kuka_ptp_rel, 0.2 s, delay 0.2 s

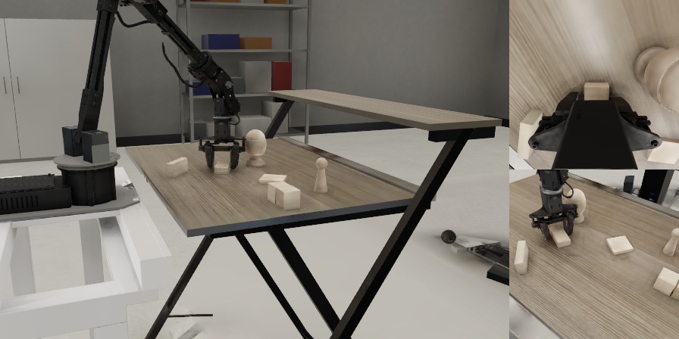R joints 25 15 26 0 50 -41, 271 127 16, -1 -1 -100, 91 -41 -1, 38. Camera -20 -852 252, 34 91 -24, 94 -35 0

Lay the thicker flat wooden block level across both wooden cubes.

PTP_REL {A1 -0.45, A2 -1.08, A3 -0.73, A4 0.01, A5 1.03, A6 -0.47}
GRIP(0.0)
